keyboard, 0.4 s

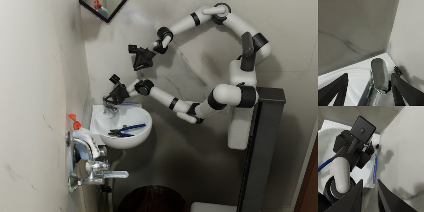R -117 898 1655, -64 77 9, -18 -27 95, 19. L -264 1072 1651, -84 44 31, 34 -1 94, 56. Camera 1181, 0 56 83, 100 0 0

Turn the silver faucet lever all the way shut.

L> a2 s12 x1
